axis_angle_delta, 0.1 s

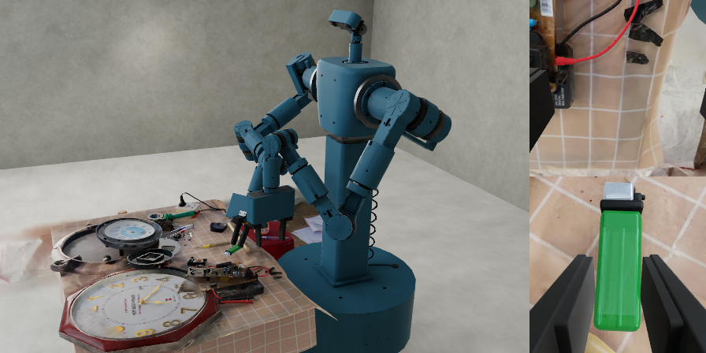R 472 119 41, 45 33 -83, 57 -82 -2, 22. L 425 305 131, 1 -1 -100, -99 -17 0, 72. Camera 945 1678 867, -32 -88 -34, -94 34 0

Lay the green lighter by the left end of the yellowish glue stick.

right position: -1.3 3.1 0.0; rotation: 0.03 -0.12 0.99 9.0; gripper: 1.1
left position: 0.0 0.0 0.0; rotation: 0.11 -0.72 -0.69 0.1; gripper: 7.1
